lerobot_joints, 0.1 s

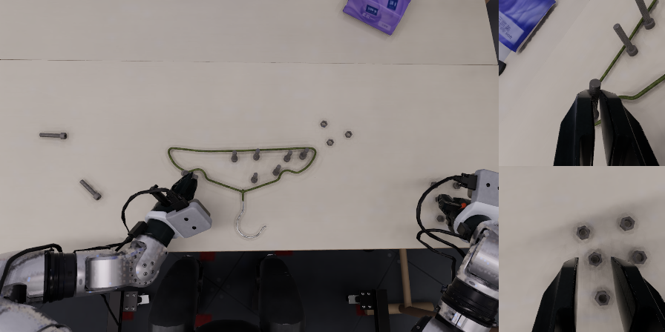R joints -26 -45 -18 15 3 70 39, 325 -364 44, 58 -3 -82, -7 -100 -1, 25. L joints -38 69 -82 -35 -37 18 51, 283 117 69, 90 -27 -35, -44 -66 -61, 7. Camera 151 24 719, 26 -1 -97, 15 -99 5
{"right_j1.pos": -25.9, "right_j2.pos": -44.6, "right_j3.pos": -18.2, "right_j4.pos": 15.1, "right_j5.pos": 2.8, "right_j6.pos": 69.7, "right_j7.pos": 39.4, "right_grip.pos": 30, "left_j1.pos": -37.8, "left_j2.pos": 69.3, "left_j3.pos": -82.1, "left_j4.pos": -34.9, "left_j5.pos": -36.7, "left_j6.pos": 17.7, "left_j7.pos": 50.5, "left_grip.pos": 8}

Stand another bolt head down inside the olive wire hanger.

{"right_j1.pos": -25.9, "right_j2.pos": -44.6, "right_j3.pos": -18.2, "right_j4.pos": 15.1, "right_j5.pos": 2.8, "right_j6.pos": 69.7, "right_j7.pos": 39.4, "right_grip.pos": 30, "left_j1.pos": -36.8, "left_j2.pos": 64.8, "left_j3.pos": -77.7, "left_j4.pos": -32.8, "left_j5.pos": -44.4, "left_j6.pos": 11.6, "left_j7.pos": 49.7, "left_grip.pos": 0}
